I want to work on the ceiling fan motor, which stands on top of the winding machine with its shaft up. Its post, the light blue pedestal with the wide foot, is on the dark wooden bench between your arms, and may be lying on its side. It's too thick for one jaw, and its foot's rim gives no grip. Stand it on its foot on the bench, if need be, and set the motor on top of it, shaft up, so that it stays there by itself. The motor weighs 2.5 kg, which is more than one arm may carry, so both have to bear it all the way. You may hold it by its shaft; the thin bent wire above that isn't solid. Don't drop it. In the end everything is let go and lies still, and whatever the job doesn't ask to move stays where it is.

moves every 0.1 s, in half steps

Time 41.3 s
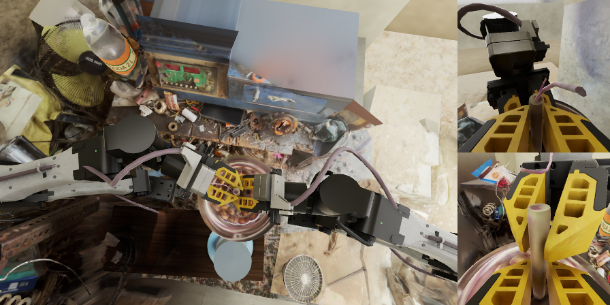C576 R500616257402518509509498600012 L505605256590508458457503410013

R483526499499540494490 L503516490492470504490
R486526499499542494490 L504516491492468504490
R486524499501542496490 L504514491493468502490
R485522496501544496490 L506512489493468500490
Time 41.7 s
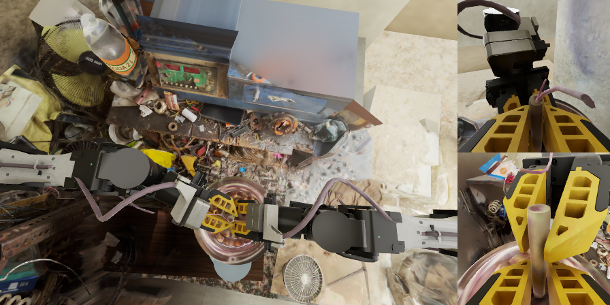C576 R497619244402519509509498600012 L502609243589510456456503410013

R486522495502544497490 L505512486493470500490
R487522490502546497490 L506514482491470498490
R487522487502548497490 L506514479491470498490
R491526483503548500490 L509518474491472498490
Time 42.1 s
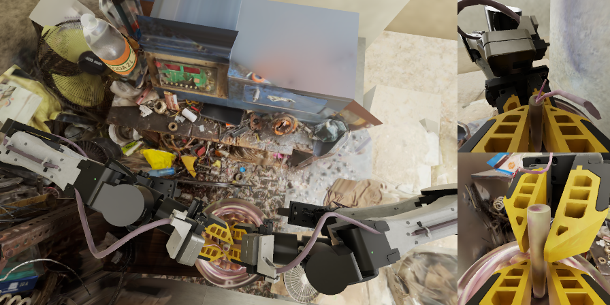C576 R495623232403521511510497599012 L500612231589511455454504411013

R496530479504548501490 L515522471490472500490
R500524500504546501490 L519516492491472498490
R504530501504548501490 L523524493491472498490
R506538492507548500490 L525534484493474500490
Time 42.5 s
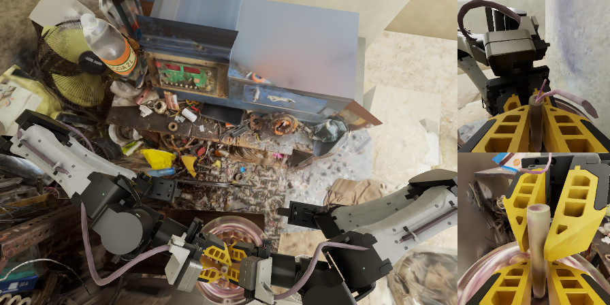C576 R495626223403521513513498599012 L499615221588510454454504411012

R507544488507548500490 L524540478494476501490
R510558490507546500490 L527554481494476501490
R512566497510546500490 L529562489494476501490
R513568503510546500490 L530566493496476502490
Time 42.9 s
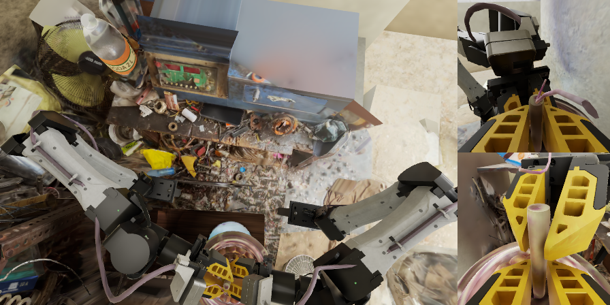C576 R496633214403521515515499599012 L500622213588508453452503412013

R511552516512544501490 L526550505498476503490
R510550523512544501490 L525548514498474503490
R511552529513544500490 L524550518499474502490
R511556529514544501490 L524554518500474503490
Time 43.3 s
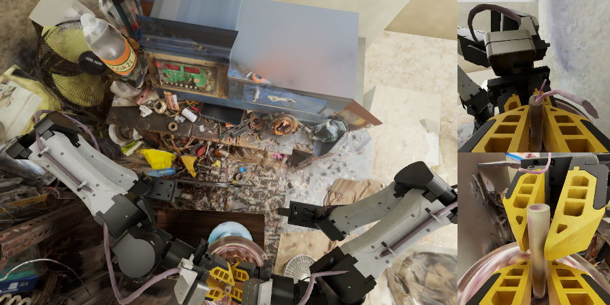C576 R496637212403521515516500599012 L501626211587508452452502412013

R511552531514544501490 L525552519500474503490
R510548533516542499490 L526546522500474503490
R510546536516542499490 L525544524502474501490
R510546536516542499490 L523546525502474501490
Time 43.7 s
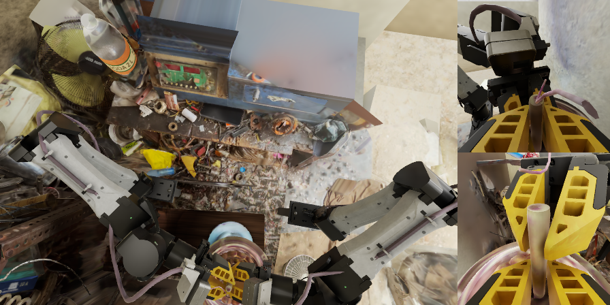C576 R496640211403521515516501599012 L501630210587508452452502412013

R510548536516542499490 L523548525502474501490
R510546536517542501490 L523546525502474501490
R509540537517542501490 L522540527502474504490
R509534537517542501490 L522534527503474502490
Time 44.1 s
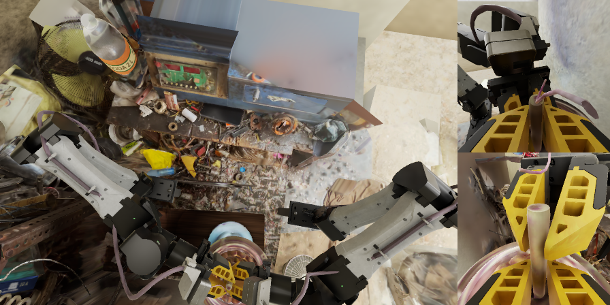C576 R496643211403521516516501599012 L501632210587508452452502412013

R509530537517542501490 L522530527502474501490
R509530537517542501490 L522530527502474501490
R509530537517542501490 L522530527502474501490
R509530537517542501490 L522530527502474501490
R511530539517542501490 L522530527503474502490
R511530539516542499490 L522530527502474501490
R510542540516542499490 L523540530502474501490
R508554542517542501490 L521554531502474501490
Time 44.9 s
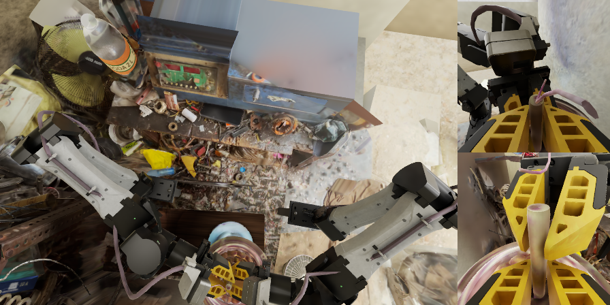C576 R496643211404521516516501599012 L501632210587508452452501412013

R509570547517542501490 L520570536503474502490
R507578553518542499490 L520578540503474502490
R509580554520540497490 L520578543503474502490
R509580554518540496490 L518578542505474504490
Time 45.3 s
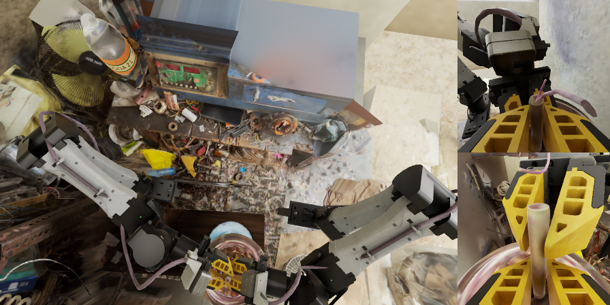C576 R496651212403519516517502599012 L501640211588507452452500412013

R511576551518540496490 L521574539506476502490
R512572547518540496490 L520570536504476501490
R513564545518540496490 L522562534506476502490
R513558545518540496490 L520556533505476504490
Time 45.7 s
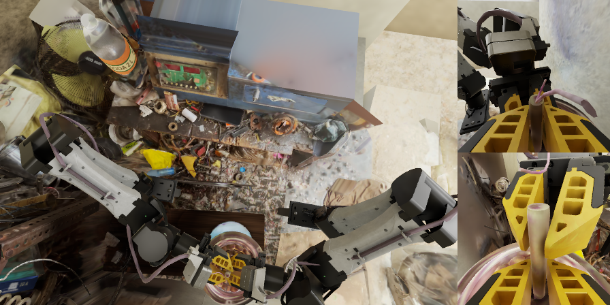C576 R496657212403519517517502598012 L500646211588507452452500412013

R515554547518540496490 L522554534505474504490
R515556547519538495490 L522556534506474502490
R515554547519538495490 L522552534506474502490
R515554547519538495490 L520552536506474502490
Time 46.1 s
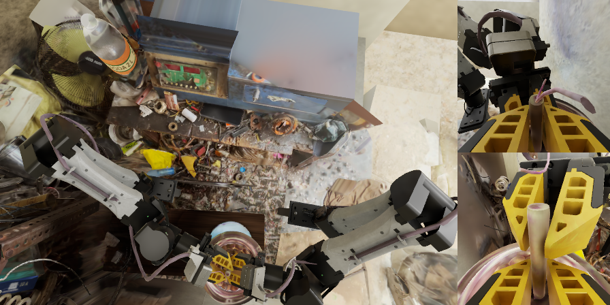C576 R496658212403519517517502598012 L500648211588507452452500412013

R514558548518540493490 L520558536506476502490
R514560548518540493490 L520560536506476505490
R515560547519538492490 L522560534508476506490
R515560547517538491490 L520558536508474509490
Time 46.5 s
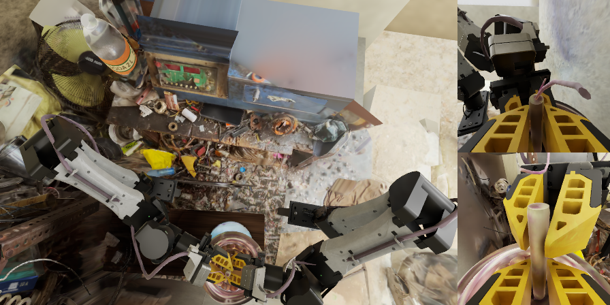C576 R496658212403517518518502598012 L500647211588504452452500412012

R515560547517536491490 L520560536508474509490
R514560548517536491490 L520558536508474509490
R514560548517536491490 L520558536508474509490
R515560547517538491490 L520558536508474509490
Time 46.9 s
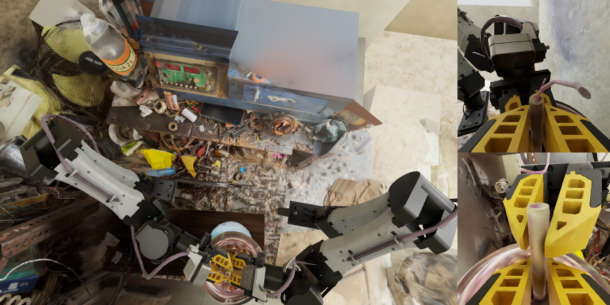C576 R496658212403516518518502598012 L500647211588504452452500412013

R515560547517538491490 L520558536508474509490
R514560548519536489490 L520558536508474509490
R515558549516536489490 L522558537508474509490
R516558548516536489490 L522558537508474509490
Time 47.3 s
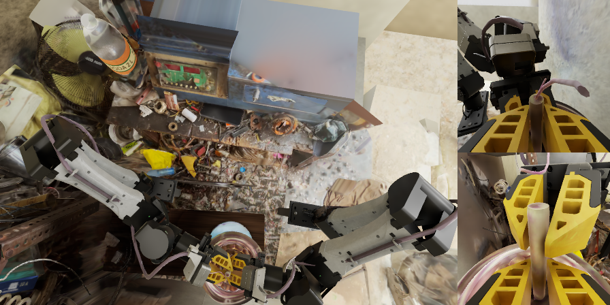C576 R495658212403516519519502598012 L500647211587504452451500413013

R516564548516534489490 L522564537508474509490
R516570548516534489490 L522570537508474509490
R515572549517534488490 L520572536508474509490
R514572548515534487490 L519572537510474510490
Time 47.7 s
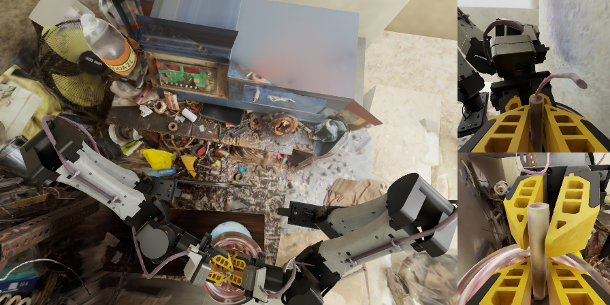C576 R496658212403515519519502598012 L501647211588502452452500412012

R514572548515534487490 L519572537511474511490
R514572548515534487490 L519572537511474511490
R514572548515534487490 L519572537511474511490
R514572548514534485490 L519572537511474511490
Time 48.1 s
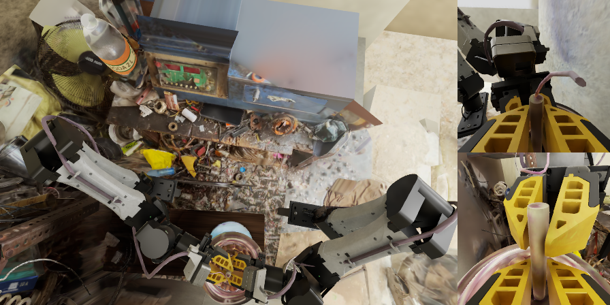C576 R496658212403514520520502598012 L501648211587502451451500413013

R515570549514532485490 L519572537511474511490
R514568548514530485490 L520570540510474513490
R514568548514530485490 L520570540510474513490
R510552536510524487540 L515552529508480509540
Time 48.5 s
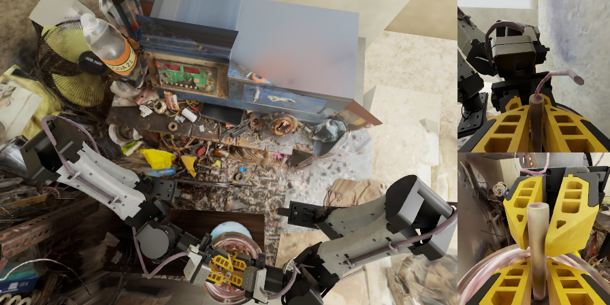C576 R496659212403514520521502598019 L500647210587501451451499413019

R507532523506514492540 L510536520505486506540
R502510514504508498531 L509530514508490506530
R495486506505502504507 L517548508514490511506
R508494506511504499500 L514576518521484516500
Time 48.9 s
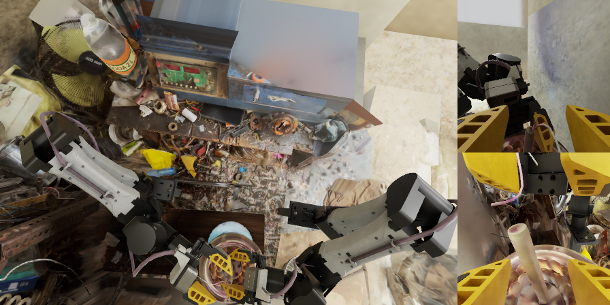C576 R496657210402512515516510598057 L496633208581487443442495419056

R520504510516508495500 L513594530525478519500
R540506510519512492500 L502602547527472523500
R549508515519516492500 L499606554529470525500
R538508526516522495500 L510612553527468523500
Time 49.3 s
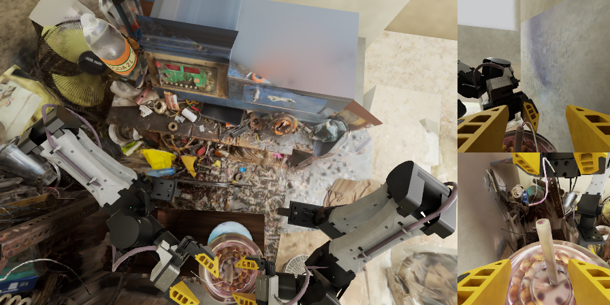C576 R502654205401513507509510599057 L488627210578483439438494422056

R533508533515528497500 L521624549530464523500
R519516537519528495500 L536646538535464530500
R511514539518528496500 L547650534535462530500
R502514540517528498500 L555646530535462527500
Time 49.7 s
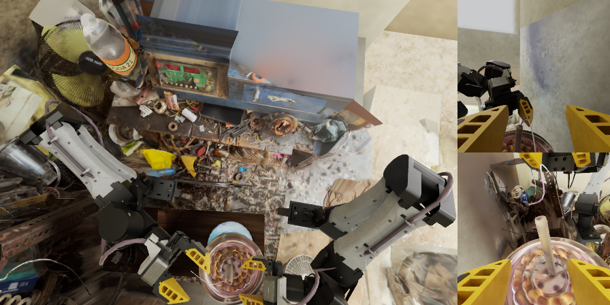C576 R506653205401513509510510599057 L485625212577482439437493422056

R500516536518524496500 L555650527537464528500
R500518533519524495500 L555648527537464528500
R500518533519524495500 L555648527537464528500
R509510527515522497500 L539624535532466524500
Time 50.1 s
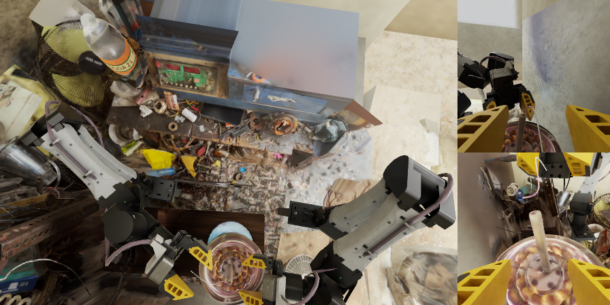C576 R506655207402514512513506599057 L486630212579487440439494421056

R520498520510518500500 L523594535525470519500
R525488514505514504500 L512554537516474509500
R522480514501514506500 L508528536509476504500
R515480517499514504500 L510534530511478506500
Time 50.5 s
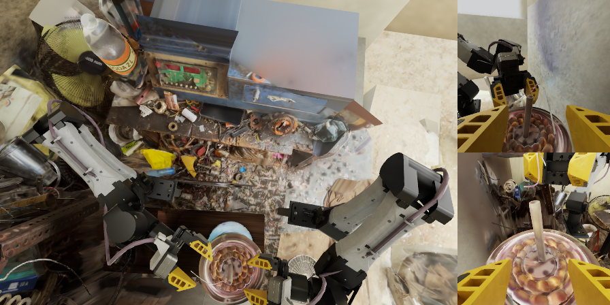C576 R509656207402515515515500599057 L485637215582495444443496418056

R513478515499512504500 L509540527512480507500
R515476514495512506500 L509540527514480508500
R516476512495512506500 L508540526514480508500
R513478513498512506500 L509538524512480507500
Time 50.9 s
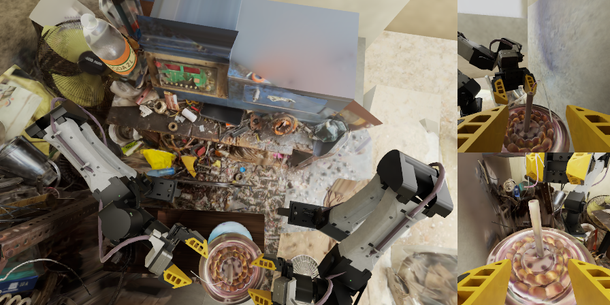C576 R512656207402515515516500599057 L483636216582495444443496418056

R507478513498512506500 L516536522511480506500
R503480512498512506500 L520540520512480507500
R502482514498512506500 L521544519514480508500
R500484513499510504500 L522544517514482508500
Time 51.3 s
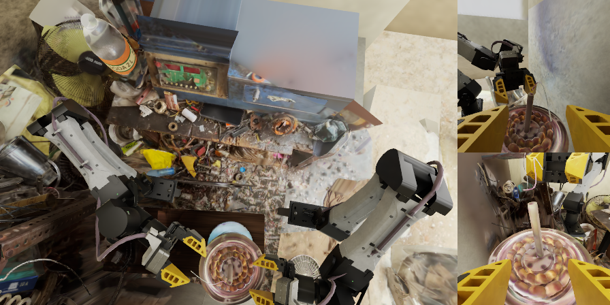C576 R512655207402515516517501599057 L482635217583494444444496417056

R500486513499510504500 L522542517512482507500
R501486511499510504500 L522540517512482507500
R500488510500508503500 L521536516511482506500
R500492507 L516524515508486503500
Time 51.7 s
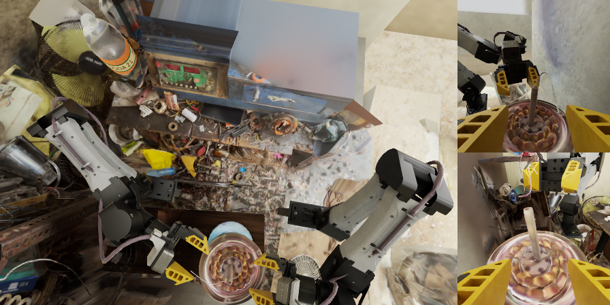C576 R512653208403514519519502598057 L484639218585498447447498415056

R500496503 L510512513504488501500
L506504509502494501500
L504502505
hold
